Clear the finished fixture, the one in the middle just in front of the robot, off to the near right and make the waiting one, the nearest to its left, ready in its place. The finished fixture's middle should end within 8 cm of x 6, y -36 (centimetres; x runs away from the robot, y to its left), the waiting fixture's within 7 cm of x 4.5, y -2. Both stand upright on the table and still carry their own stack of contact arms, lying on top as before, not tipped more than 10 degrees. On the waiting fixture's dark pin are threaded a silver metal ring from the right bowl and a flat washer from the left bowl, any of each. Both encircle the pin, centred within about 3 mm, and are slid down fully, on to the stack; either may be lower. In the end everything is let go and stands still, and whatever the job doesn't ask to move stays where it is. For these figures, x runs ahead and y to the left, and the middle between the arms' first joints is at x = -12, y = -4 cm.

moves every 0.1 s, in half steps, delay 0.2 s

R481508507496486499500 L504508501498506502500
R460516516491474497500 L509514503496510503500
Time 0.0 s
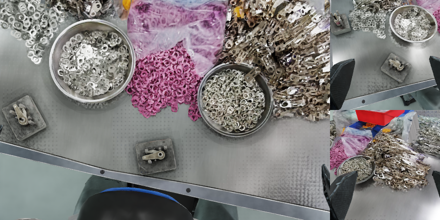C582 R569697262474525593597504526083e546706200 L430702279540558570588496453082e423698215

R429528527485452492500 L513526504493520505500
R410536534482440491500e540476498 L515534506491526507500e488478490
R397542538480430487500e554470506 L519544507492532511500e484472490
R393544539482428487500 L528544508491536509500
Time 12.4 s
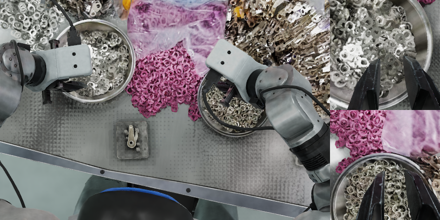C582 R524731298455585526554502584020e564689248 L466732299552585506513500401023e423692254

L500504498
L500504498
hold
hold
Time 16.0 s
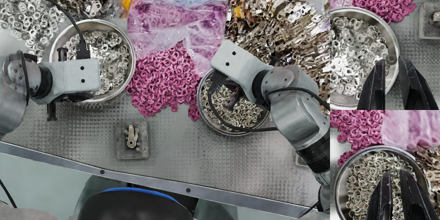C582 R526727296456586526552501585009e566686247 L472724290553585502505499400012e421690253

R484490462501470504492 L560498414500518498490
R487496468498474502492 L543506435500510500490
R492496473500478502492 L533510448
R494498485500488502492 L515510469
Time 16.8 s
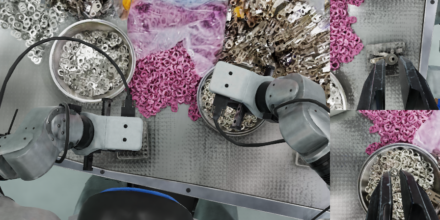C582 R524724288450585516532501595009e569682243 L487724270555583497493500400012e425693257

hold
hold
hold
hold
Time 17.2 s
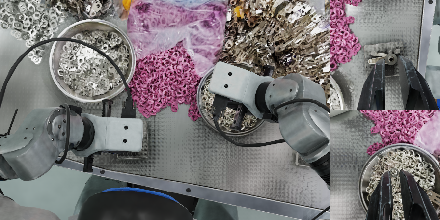C582 R524724288450585515531502595009e569682243 L487724270555583496493500400012e425693257

L500500498
L498500498
L498502498
L498504498
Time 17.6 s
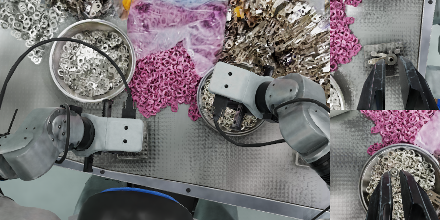C582 R524724288449585515531502595009e569682243 L487724270555583496493500400012e425693257

L500508500
L498510502e492486499
L499510504e492484501
L498512500
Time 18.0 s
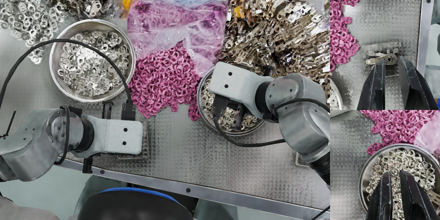C582 R524724288449585515531502595009e569682243 L487724269555583496492500400012e424693256

L500512502
L498512502
L498514502
L497514505
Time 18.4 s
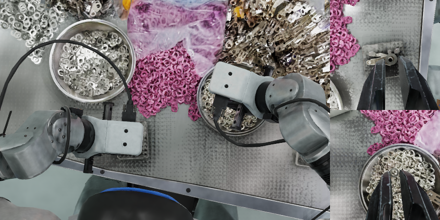C582 R524724288449585515531502595009e569682243 L487725269556583497491502400012e423691256

L497510505
L497506505
L497504505
L497504505
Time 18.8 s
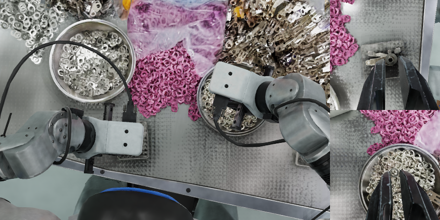C582 R524724288449585515531502595009e569682243 L487727269556583496491502400012e423691255

L497504505
L499504504
hold
Le499492504
Le497490505
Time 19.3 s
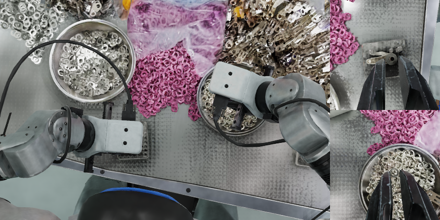C582 R524724288449585515531502595009e569682243 L487727270555583497492501400012e423691255

hold
hold
hold
hold
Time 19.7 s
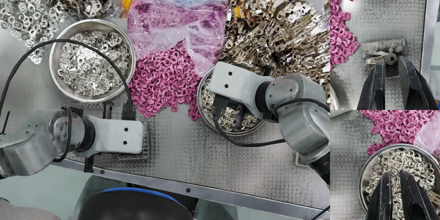C582 R524724288449585515531502595009e569682243 L487728270555583496492500400012e423690256

L498498500500500500514
L498498500500502500505
hold
hold
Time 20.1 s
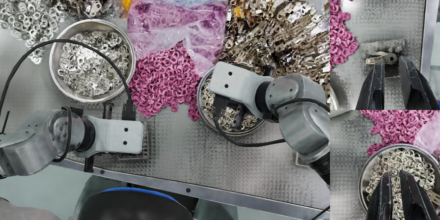C582 R524724288449585515531502595009e569682243 L487727269555583496492500400017e422690256

L500486500
L498470502
L478460517
L457462533
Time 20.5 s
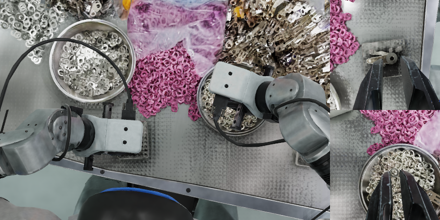C582 R524724288449585515531502595009e569682244 L487726270555583496492501400017e422688255

R478500489500494500492 L443470549499500492519e457432456
R456498478500488500492 L444476557502502484519e464446453
R419500460500478500492 L446478559503502479529
R396502443498472500492 L451478560505504477520
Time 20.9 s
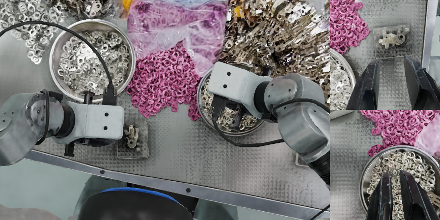C582 R524723288449585515531502595009e569683244 L480722274554584495493499400024e418682253

R382504433498468500492 L447478561505504481529
R384504431498468500492 L444480557505502481519
R397508437498472498492 L451484548504502485520
R410512443497476496492 L459486539502500488511
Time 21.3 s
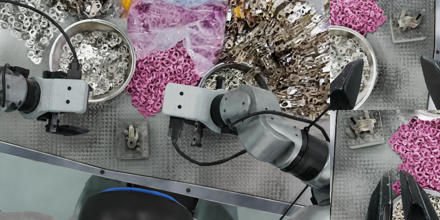C582 R503722280445583507513501599009e561687252 L469720284564576493491498400066e415678248

R437518457497486496492 L475488524503500493506
R454520467497494496492 L488492512
R479516481 L497492507
R492512489 L497494505
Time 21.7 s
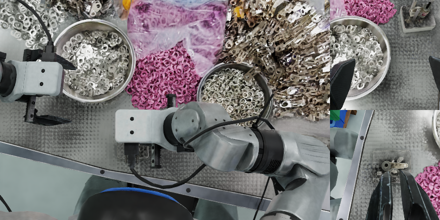C582 R488722271444583499500501600009e549692259 L463719289569572493491499400081e415680248

R503510495 L499492504
R499508494 L499492504
R499506494 L499494504
R499506494 L498496502
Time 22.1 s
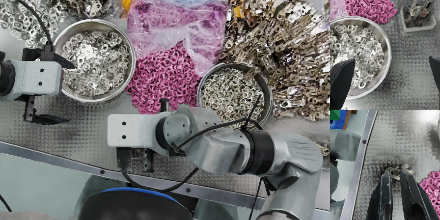C582 R486723270445584499500501600009e547693259 L463718289569572493491500400081e415680248

R499504494
R499502496
hold
hold
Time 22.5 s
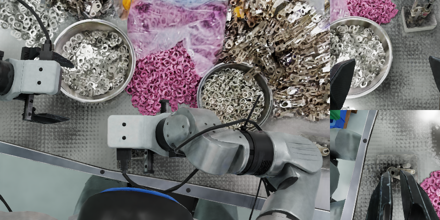C582 R486724270446584499500502600009e547694259 L463718290569572494491501400081e415680248

hold
R500500498
R502502500
R502504500
R502504500
R502508500
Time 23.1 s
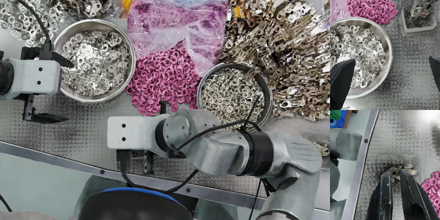C582 R486724269445584498500502600009e547694259 L463718290569572494491501400081e415680248

R502510502
R500512502
R500512502
R500512502e509490503
